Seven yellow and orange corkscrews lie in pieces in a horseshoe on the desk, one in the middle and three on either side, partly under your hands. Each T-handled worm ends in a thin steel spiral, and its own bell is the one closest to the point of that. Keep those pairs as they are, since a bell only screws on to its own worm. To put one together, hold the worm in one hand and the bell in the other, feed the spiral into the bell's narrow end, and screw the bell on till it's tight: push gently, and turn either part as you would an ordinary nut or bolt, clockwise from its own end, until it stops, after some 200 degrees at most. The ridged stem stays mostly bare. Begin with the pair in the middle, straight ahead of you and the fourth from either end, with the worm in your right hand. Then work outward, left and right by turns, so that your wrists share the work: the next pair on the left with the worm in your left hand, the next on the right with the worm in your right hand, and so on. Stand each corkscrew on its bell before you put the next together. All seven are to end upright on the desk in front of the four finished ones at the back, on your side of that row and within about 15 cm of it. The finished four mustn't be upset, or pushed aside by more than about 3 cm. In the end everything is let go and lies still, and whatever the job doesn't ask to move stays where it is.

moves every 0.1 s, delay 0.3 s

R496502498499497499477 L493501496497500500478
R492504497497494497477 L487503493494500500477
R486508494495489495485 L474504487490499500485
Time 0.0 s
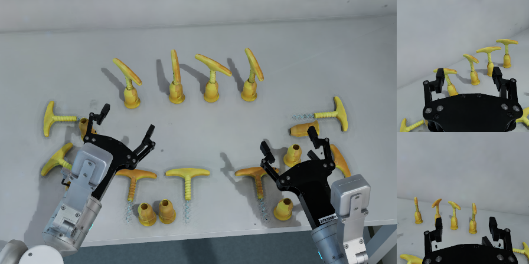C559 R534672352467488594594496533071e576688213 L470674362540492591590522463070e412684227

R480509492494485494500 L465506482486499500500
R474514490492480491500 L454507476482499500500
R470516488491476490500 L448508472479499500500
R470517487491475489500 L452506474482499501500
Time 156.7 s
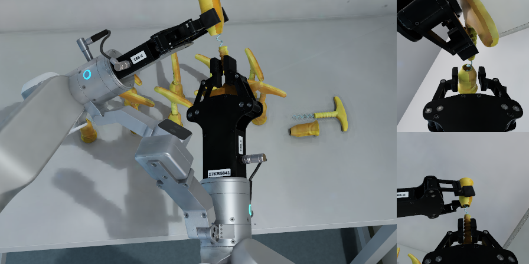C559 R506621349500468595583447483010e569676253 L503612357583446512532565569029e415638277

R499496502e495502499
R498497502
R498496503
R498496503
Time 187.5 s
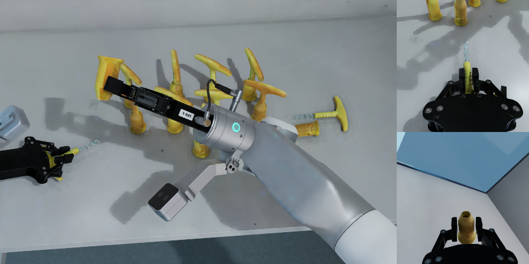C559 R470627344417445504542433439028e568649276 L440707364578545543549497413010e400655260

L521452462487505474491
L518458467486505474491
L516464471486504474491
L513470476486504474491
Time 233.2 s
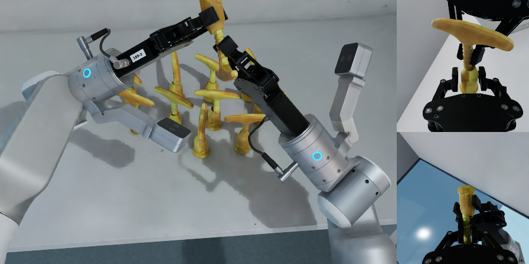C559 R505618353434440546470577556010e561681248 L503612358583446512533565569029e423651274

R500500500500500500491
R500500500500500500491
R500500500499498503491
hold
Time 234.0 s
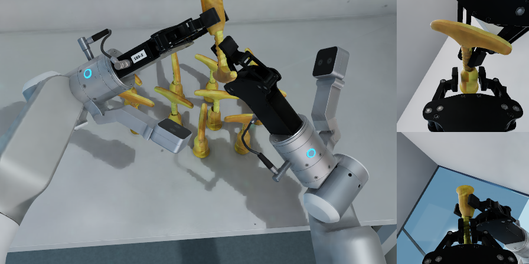C559 R505618353439433542452573548009e560680250 L503612358583446512533565568029e423651274

R500500500500500500519
R500500500500499500515
L498497500
L499497500
L499498500
L499499501
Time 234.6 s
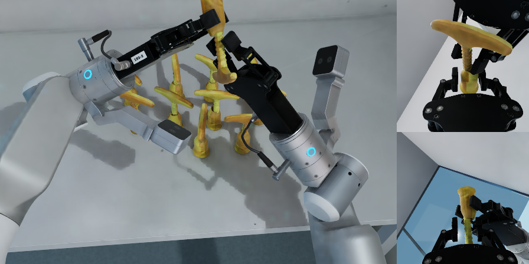C559 R505617353439433542452573548027e560680250 L504613358583446512533565568029e423651274

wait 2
R509503505
R518505511
R525505515
R525504515
R517506509500503496521 L498504501498499498490
R509507503500504493521e515499497 L497508501495499497490
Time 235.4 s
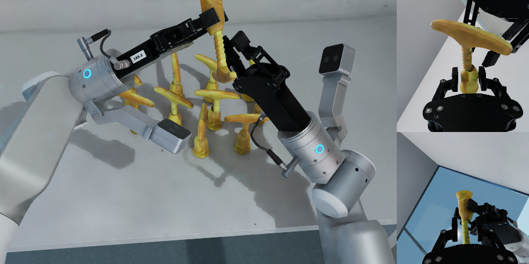C559 R509619356438433541451573547027e562679252 L503612358583446512533565568029e423651274

R508512498501506488513e520501492 L496518502490498494490
R508518497502508484500 L493523503486497491490
R513524495502511479500 L491532503481497488490
R515528494502512475500 L489536504478497485490
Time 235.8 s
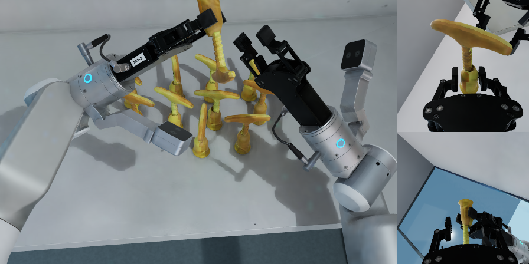C559 R515622358435437543459577549046e568677252 L502614359581443516534567566029e423654272

R517529494503513474500 L489541504477496484490
R517529494503513474500 L491541503476496484490
R517530493503513473500 L491541503476496484490
R518529493503513473500 L490540503476496484490
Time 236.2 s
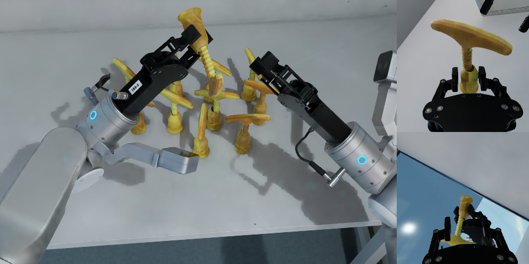C559 R520633357426459553493583556047e579678245 L498625361568436537545575548029e423667262

R517528493503512474500 L491540503476497483490
R517528493503512474500 L491539502476497483490
R517529493503513473500 L491539502476496484490
R516529492503513473500 L490538502477496484490
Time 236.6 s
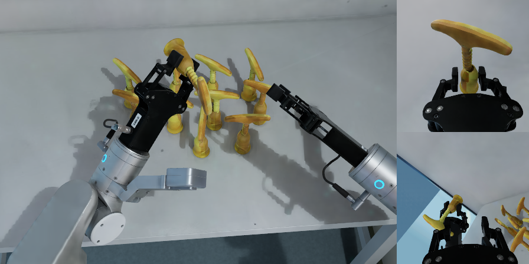C559 R527648354427490567541572556047e591676235 L492643364547441566563574522029e428680248

R515529491503512474500 L491538503477496483490e507510479
R514529492502512474500 L491538503477496483490e506507483
R507516495501507485500e504499491 L499522499487499492490e499503492
R506515494502506486500 L497522500487498491490
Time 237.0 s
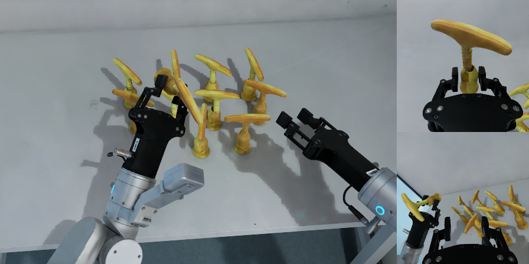C559 R534659352440511579572550548047e597674228 L487657367531456585578563504029e432686238

R507511497502505489500e502499494 L496515501490498493490e498501497
R507516495501506486500 L496521500487498490490
R507511498501506489500e502499497 L497514501491499494490e496500499
R503512495501505490500 L496521501487498491490
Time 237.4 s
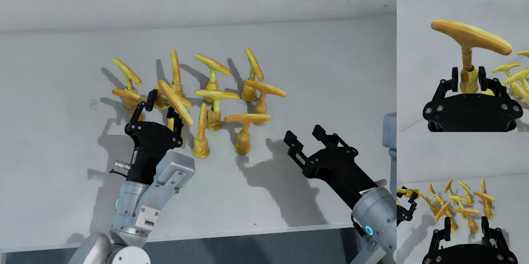C559 R539668350454523586588528539047e600673224 L484669368521473594587549495029e433688234

R505507498501503493500e501499498 L497514501490499493490e497500500
R504511496501504490500 L496519501487498490490
R506507499501504492500e501500499 L496514501491498494490e497499502
R500506497500502495500 L496519501488498491490
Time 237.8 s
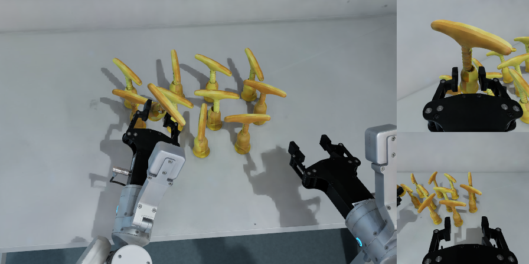C559 R541673349465528589594513532047e601673222 L482677369515488598592537490029e433688233

R503502499501502497500e501500500 L497515501490499494490e498499503
R502503499501502496500 L495519502487498490490
R503502500501501497500e500500500 L497514502491499493490e498498504
L496520502490498492490
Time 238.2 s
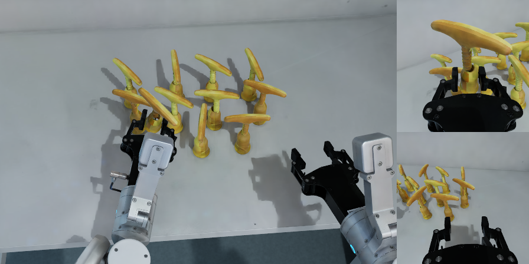C559 R543676348473531591596503528047e601673222 L480685369512504599596523488029e433688233

Re500500500 L497517502493499495490e496498505
R501498501 L496525502490498493490
R501498501 L497531502492499495490
R501498501 L499533501497499498490
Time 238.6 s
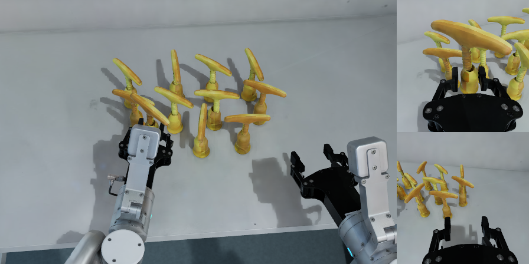C559 R543678348474531591596500527047e601673221 L478693370510518598599510488029e434688235

L501525500
L502519498e494498503
L503509499e493498503
L500502500
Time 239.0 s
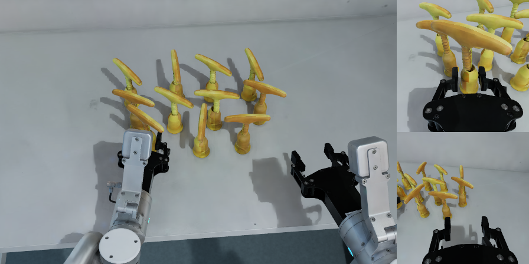C559 R544677348474531592596500527047e601673221 L476706371509525596599504490029e434687235

L501499500500501500518
L501499500500500500518
L501499500501500500515
hold
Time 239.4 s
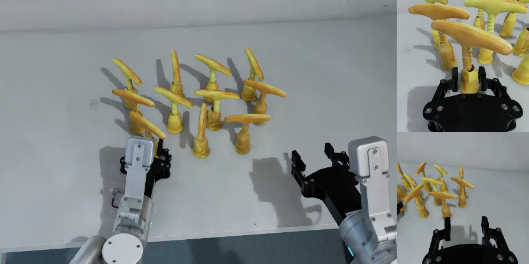C559 R544677348474531592596500527047e601673221 L476708371510526596599503489029e433687236

hold
hold
hold
hold
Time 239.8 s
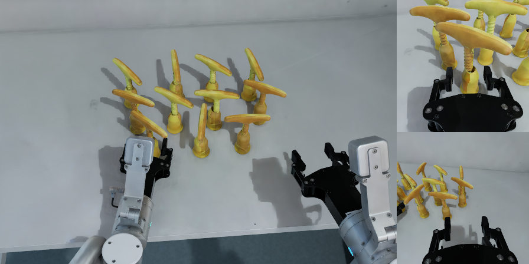C559 R544677348474531592596500527047e601673221 L476708371510525596599503489045e433687236

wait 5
L499496495
L498492491
L495485484
L494480478
L494472474
L494466472
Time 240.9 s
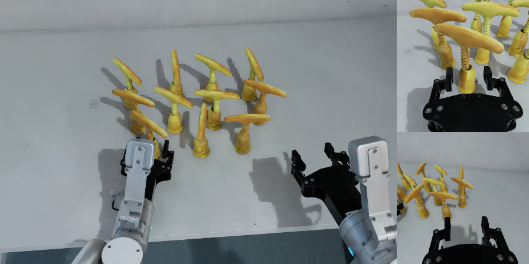C559 R544677348474531592596500527047e601673221 L477706368510525596599503488045e432688234

L495466476e486501487
L495470480e489500491
L497478486
L497484490
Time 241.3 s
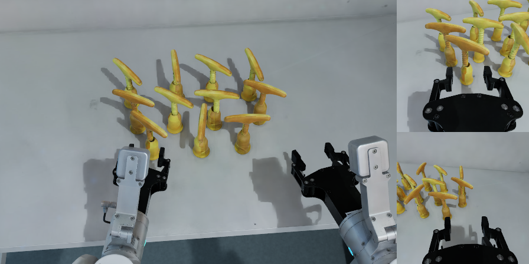C559 R544677348474531592596500527047e601673221 L476694358510525596599503489045e428689226

L497492495
L497497499
L497500500
L497500500
